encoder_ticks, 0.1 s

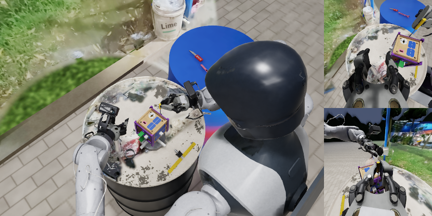R joints 0 -34 -32 -112 -23 1 -47, 398 -29 235, 44 86 26, 89 -45 0, 8. L joints 19 -26 -17 -102 17 -28 -18, 478 125 215, 38 -81 -44, -90 -43 -1, 42. Camera -13 398 1192, 36 -37 -86, -72 -70 0
2044,1656,1678,774,1790,2065,1510,8,2259,1753,1851,885,2236,1726,1838,42

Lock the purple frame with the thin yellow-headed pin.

2036,1650,1676,784,1787,2065,1503,0,2259,1753,1851,885,2236,1726,1838,42
